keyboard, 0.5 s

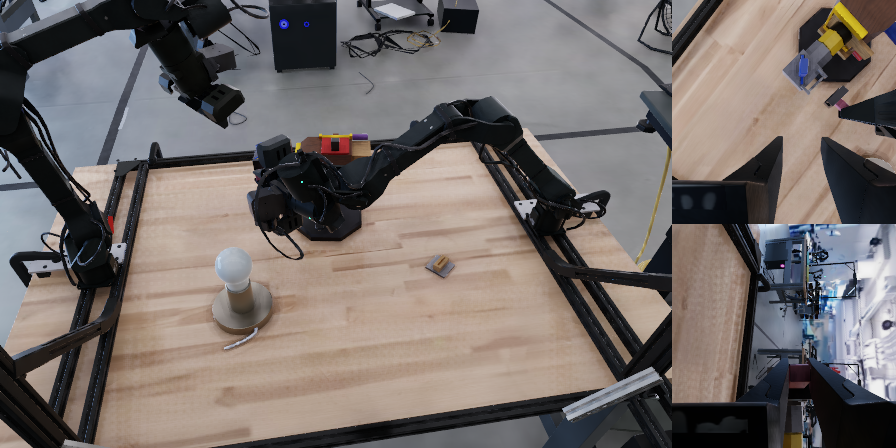R -149 552 720, -69 18 70, -9 -98 17, 12. L -216 451 753, 27 94 20, 70 -5 -72, 23. Camera 726, 0 69 73, 100 0 0

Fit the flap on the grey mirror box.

R> a3 f4 w8 x12
